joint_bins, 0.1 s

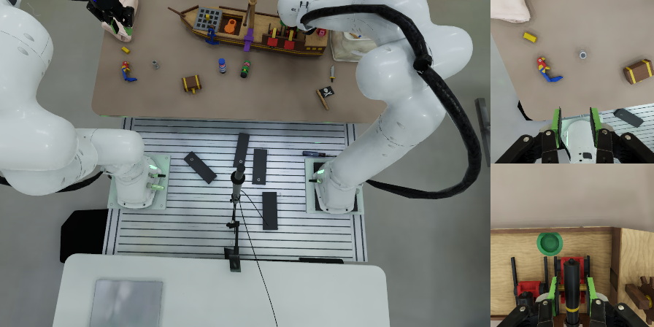R joints 33 7 -12 -121 -5 135 36, 563 -202 96, 19 -2 -98, -16 -99 -1, 36. L joints 1 -30 -4 -133 -2 101 8, 388 380 252, 0 0 -100, -17 -99 0, 38. Camera -240 -26 1003, 25 0 -97, 3 -100 1

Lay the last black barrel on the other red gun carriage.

128 126 128 126 127 129 129 0 128 128 128 128 128 128 128 112
